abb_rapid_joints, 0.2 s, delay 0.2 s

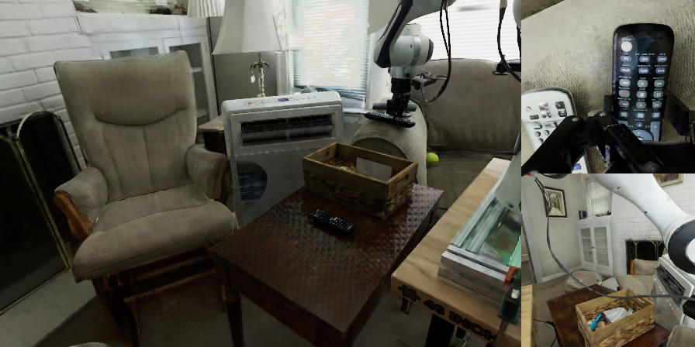R joints -40 54 -6 -85 9 141 -48, 504 -504 148, 3 -1 -100, 1 100 -1, 55. Camera -20 682 523, 68 -59 -44, -68 -73 -7
MoveAbsJ [-40.1,53.9,-6.0,-84.8,9.0,140.9,-48.5], vmax, fine, tool0;
g_MoveTo 55.0;

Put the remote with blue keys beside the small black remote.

MoveAbsJ [-40.0,54.6,-6.2,-84.1,9.0,141.2,-48.2], vmax, fine, tool0;
g_MoveTo 11.1;
